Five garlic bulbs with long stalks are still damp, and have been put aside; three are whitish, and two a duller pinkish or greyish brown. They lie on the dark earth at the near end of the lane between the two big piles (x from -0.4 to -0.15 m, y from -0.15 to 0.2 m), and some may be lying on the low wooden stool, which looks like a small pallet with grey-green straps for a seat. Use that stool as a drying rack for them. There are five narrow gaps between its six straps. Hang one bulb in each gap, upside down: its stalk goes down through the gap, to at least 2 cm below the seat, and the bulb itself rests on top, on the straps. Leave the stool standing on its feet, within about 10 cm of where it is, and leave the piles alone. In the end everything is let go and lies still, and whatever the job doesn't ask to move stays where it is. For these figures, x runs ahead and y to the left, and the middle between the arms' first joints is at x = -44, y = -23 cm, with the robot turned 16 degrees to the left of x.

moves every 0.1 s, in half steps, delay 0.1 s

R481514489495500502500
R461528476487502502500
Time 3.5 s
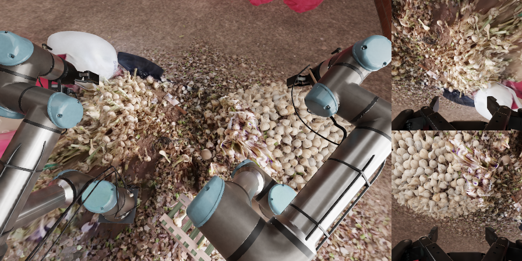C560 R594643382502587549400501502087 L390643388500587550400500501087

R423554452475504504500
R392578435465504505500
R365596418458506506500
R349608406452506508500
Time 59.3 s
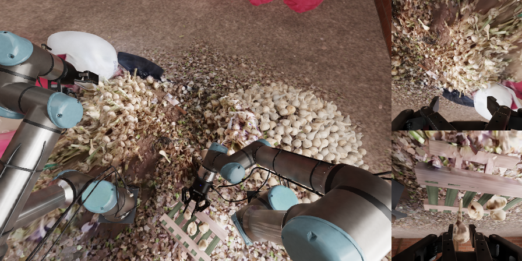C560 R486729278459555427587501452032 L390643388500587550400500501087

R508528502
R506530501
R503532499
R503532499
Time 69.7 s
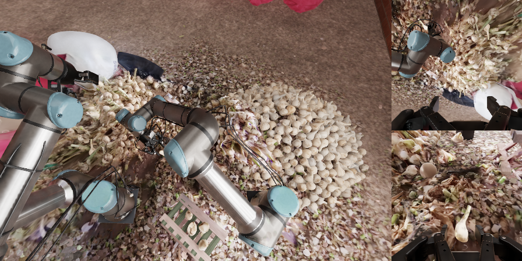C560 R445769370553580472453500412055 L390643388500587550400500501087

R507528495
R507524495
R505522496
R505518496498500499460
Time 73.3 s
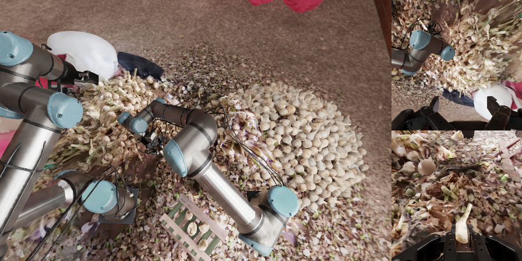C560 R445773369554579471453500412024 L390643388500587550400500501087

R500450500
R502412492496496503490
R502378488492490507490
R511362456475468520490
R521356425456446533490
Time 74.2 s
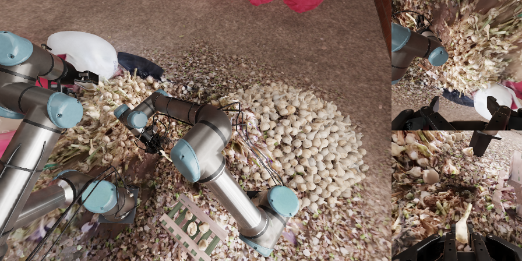C560 R449748358549580467483471406024 L390643388500587550400500501087

R544400348424394570490
R546410345428392572490
R546420340428392575490
R547426338432392576490
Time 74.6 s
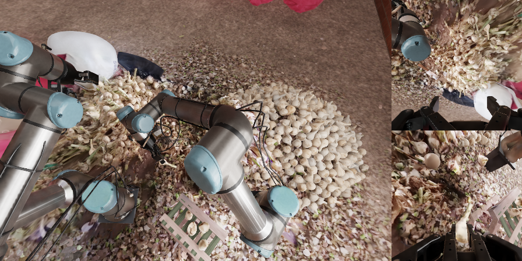C560 R455735337541582459540444427024 L390643388500587550400500501087

R547436334433392579490
R549444330436392581490
R551454327440392583490
R553464323440392586490
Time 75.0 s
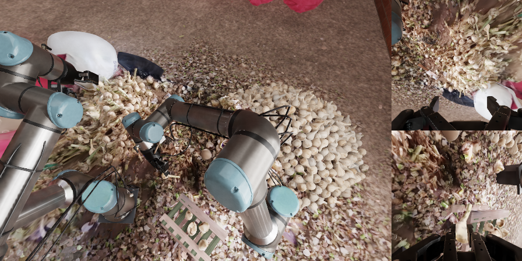C560 R460727317534582453582450471024 L390643388500587550400500501087

R554470322444394588490
R554474322446394589490
R551480327450398589490
R549486335456402587490
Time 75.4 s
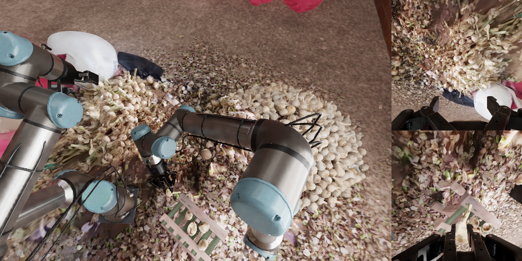C560 R467724296526581447596483521024 L390643388500587550400500501087

R538506370465424570490
R529524404475444553490
R520524440486466533490
R511520465492480518490
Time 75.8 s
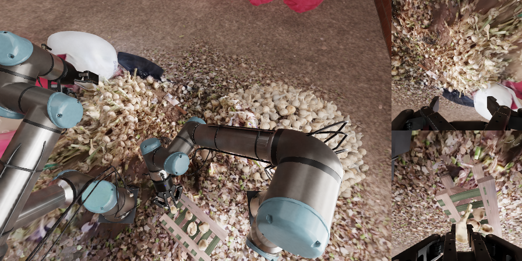C560 R471725282521579443587512548024 L390643388500587550400500501087

R505510482497490510490
R503504490498496503490
R502502497
hold
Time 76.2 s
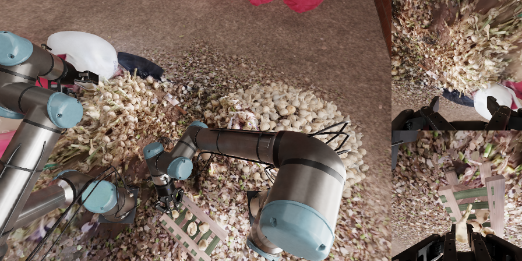C560 R472726279520579442583518552024 L390643388500587550400500501087

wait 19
R498506499
R497514501
R497520501
R497526501
R500530500
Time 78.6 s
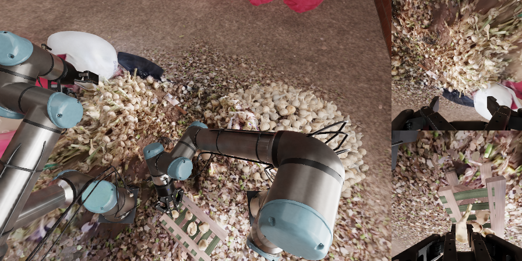C560 R471728279520579442583518553024 L390643388500587550400500501087

R500534500
R500526500
R501526498
R501526498
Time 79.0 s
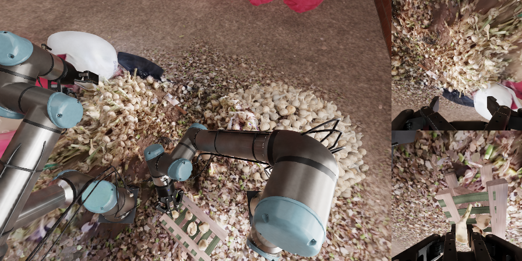C560 R471731280520579442583518553024 L390643388500587550400500501087

R501528498
R501530498
R501532498
R501532498
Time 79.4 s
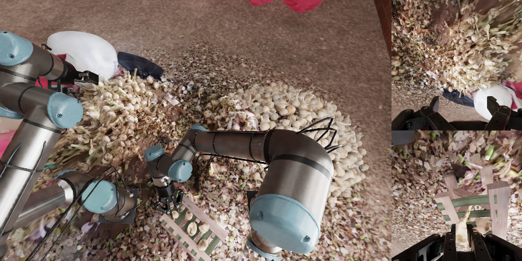C560 R471734280520579442583518553024 L390643388500587550400500501087

R501526498
R501526498
R501526498
R500528496
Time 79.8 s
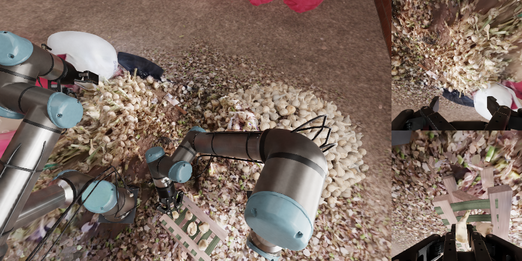C560 R471737280520579442583518553024 L390643388500587550400500501087

R500530496
R500528496
R500528496
R502526497
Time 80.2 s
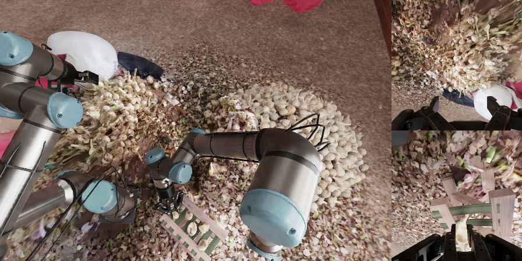C560 R471741280520579442583518552024 L390643388500587550400500501087

R502526497
R502520497
R502514497
R502508497
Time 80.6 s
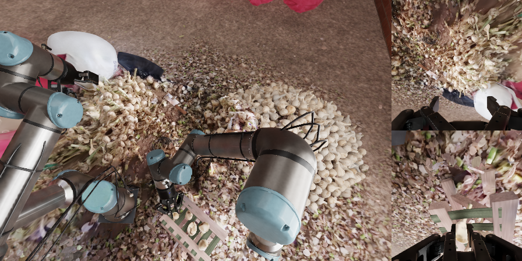C560 R471743279520579442583518552023 L390643388500587550400500501087

R502506497
R502504497
hold
hold
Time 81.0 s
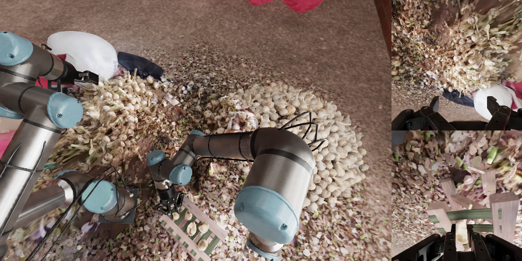C560 R471744279520579442583518552023 L390643388500587550400500501087

hold
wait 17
R500498500500498500515
R500498500500498500515
R500498500500498500515
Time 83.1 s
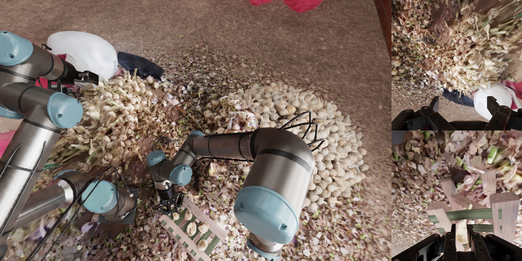C560 R471744279520579442583518553023 L390643388500587550400500501087

R500498500500498500515
R495478509502500501509
R493460517
R491434525
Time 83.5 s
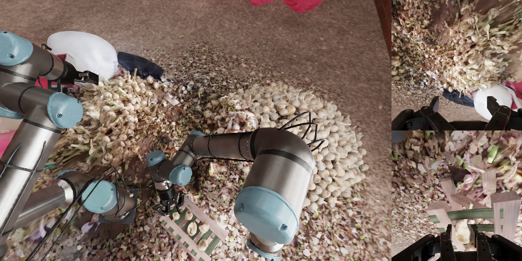C560 R471743279521579442583517553038 L390643388500587550400500501087

R490414531
R490400534500500500540
R492392535500500500540
R497376537500500500540
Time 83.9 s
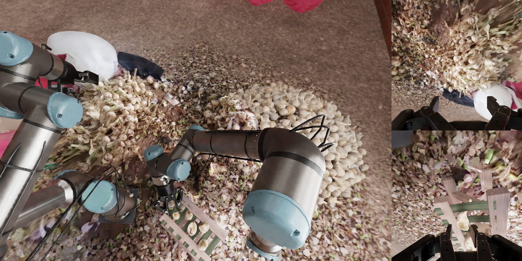C560 R470734282520579442583517553038 L390643388500587550400500501087

R505364540500500500540
R511356541500500500534
R516350541501500503520
R515370534501500503508
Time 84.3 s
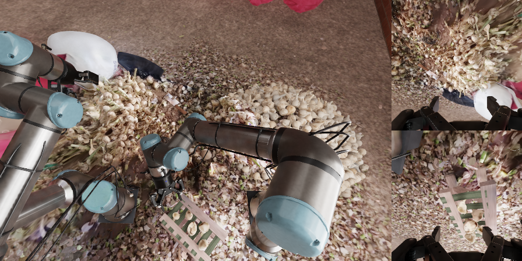C560 R471717287521579442583517553079 L390643388500587550400500501087

R514390528501500503508
R510424519
R507452513
R505472507
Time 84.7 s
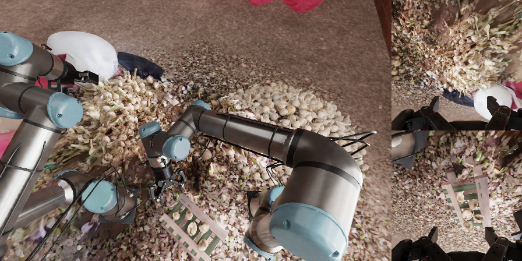C560 R472706290520579442583518553087 L390643388500587550400500501087

R502486505
R501494503
hold
hold
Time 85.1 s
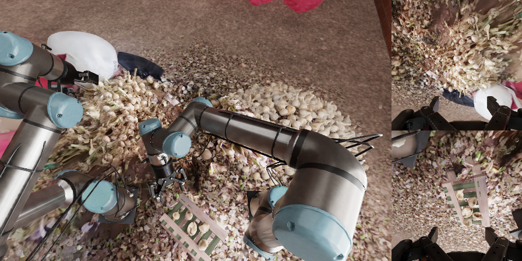C560 R472702290520579442583518553087 L390643388500587550400500501087

R500504500
R500504500
R500504500
R501504498
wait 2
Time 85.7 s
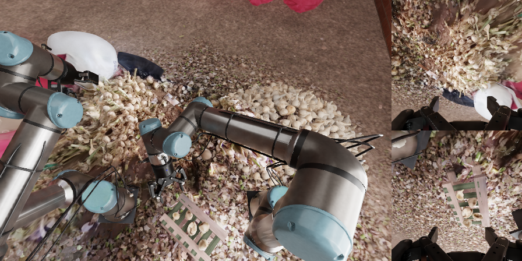C560 R472703291520579442583518553087 L390643388500587550400500501087

hold
hold
hold
hold
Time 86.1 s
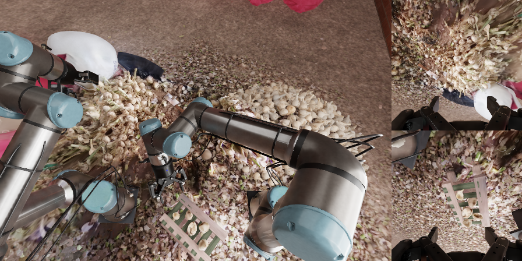C560 R472703291520579442583518553087 L390643388500587550400500501087

hold
hold
hold
hold
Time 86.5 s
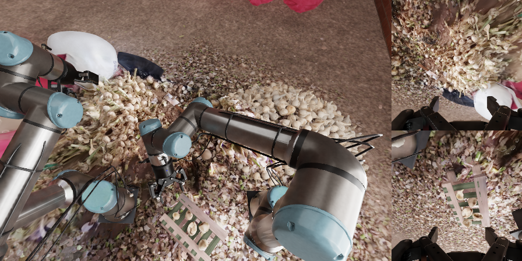C560 R473703290520579442583518553087 L390643388500587550400500501087

hold
hold
hold
hold
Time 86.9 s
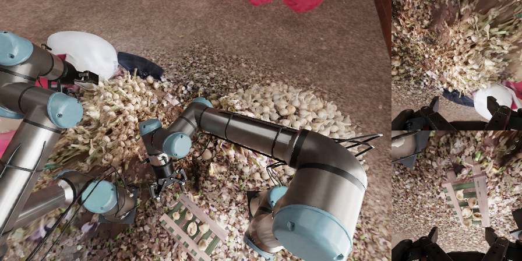C560 R473703290520579442583518553087 L390643388500587550400500501087

done
